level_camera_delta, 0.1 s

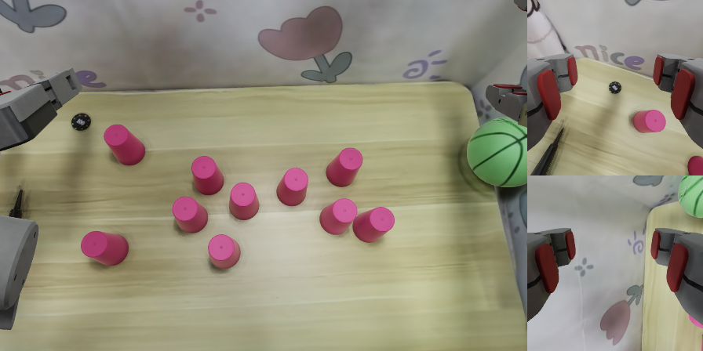R 354 418 319, 21 66 72, 0 74 -68, 106. L -349 527 302, -22 73 65, 94 -1 33, 106. Camera 707, 3 95 30, 100 -3 0

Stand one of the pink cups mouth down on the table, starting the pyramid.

R460545469503507521500 L551531472509502505500
